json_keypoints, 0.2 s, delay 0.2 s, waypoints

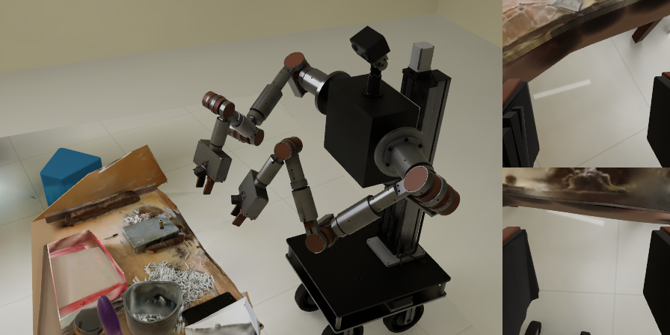R 670 -42 161, 35 8 -93, 21 -98 0, 40. L 612 118 134, 49 -14 -86, -26 -97 1, 39. Base. Camera 1096 1446 1295, -31 -77 -56, -93 37 0
{"right": {"points": [628.1, -50.9, 272.7, 663.3, -12.2, 160.6, 676.0, -71.0, 160.4]}, "left": {"points": [553.1, 134.2, 237.4, 604.0, 89.2, 134.2, 619.2, 146.1, 133.7]}, "base": [0.0, 0.0, 0.000]}

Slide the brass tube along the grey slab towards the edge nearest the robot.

{"right": {"points": [628.8, -50.8, 273.0, 664.2, -13.1, 160.8, 676.5, -70.6, 160.8]}, "left": {"points": [551.4, 134.4, 236.3, 603.7, 89.0, 134.0, 618.6, 145.8, 133.3]}, "base": [30.2, -3.5, 0.000]}
